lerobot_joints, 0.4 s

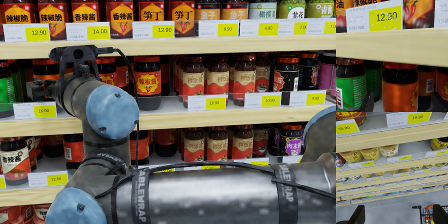R joints -73 -54 -112 -78 83 16, 371 -458 -124, 49 1 -87, -1 -100 -2, 88. L joints -4 -70 -115 5 39 0, 371 790 87, 83 56 2, 56 -83 1, 76. Camera -376 527 236, 96 2 -29, 2 -100 -1
{"right_j1.pos": -72.8, "right_j2.pos": -53.6, "right_j3.pos": -111.6, "right_j4.pos": -77.7, "right_j5.pos": 83.4, "right_j6.pos": 16.0, "right_grip.pos": 100, "left_j1.pos": -3.9, "left_j2.pos": -70.2, "left_j3.pos": -115.3, "left_j4.pos": 5.4, "left_j5.pos": 38.7, "left_j6.pos": -0.5, "left_grip.pos": 87}

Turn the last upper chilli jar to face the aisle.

{"right_j1.pos": -72.8, "right_j2.pos": -53.6, "right_j3.pos": -111.6, "right_j4.pos": -77.7, "right_j5.pos": 83.4, "right_j6.pos": 16.0, "right_grip.pos": 100, "left_j1.pos": -8.4, "left_j2.pos": -74.7, "left_j3.pos": -112.3, "left_j4.pos": 7.0, "left_j5.pos": 42.8, "left_j6.pos": -0.5, "left_grip.pos": 87}
